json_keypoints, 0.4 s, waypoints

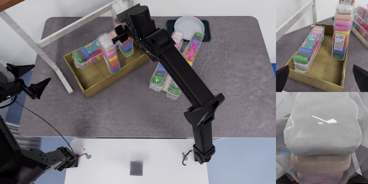R 501 26 325, 74 47 -48, 54 -84 1, 40. L 314 348 299, 69 -60 -40, -65 -76 0, 88. Camera 10 -20 868, 35 0 -94, -4 -100 -1
{"right": {"points": [412.9, -31.0, 383.2, 485.0, 50.9, 325.0, 517.6, 0.5, 325.4]}, "left": {"points": [231.1, 420.4, 346.3, 279.1, 307.6, 298.5, 349.6, 389.2, 298.5]}}

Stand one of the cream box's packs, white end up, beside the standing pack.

{"right": {"points": [402.8, -25.9, 313.5, 485.6, 39.5, 255.4, 496.6, 22.7, 255.6]}}
